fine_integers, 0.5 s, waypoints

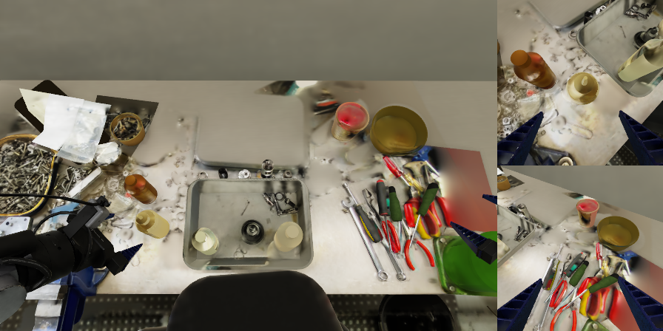R 247 -510 235, 70 42 -58, 51 -86 -1, 103. L 274 256 162, 39 -45 -80, -72 -69 4, 103. Camera 145 -24 866, 36 -3 -93, -8 -100 0
24675,-51038,23534,-24977,-6709,-12931,10340,27401,25636,16185,25276,-10602,8192,10340

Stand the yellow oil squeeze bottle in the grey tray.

24674,-51038,23534,-24978,-6709,-12931,10340,30285,21670,9407,25548,-11278,7878,10340
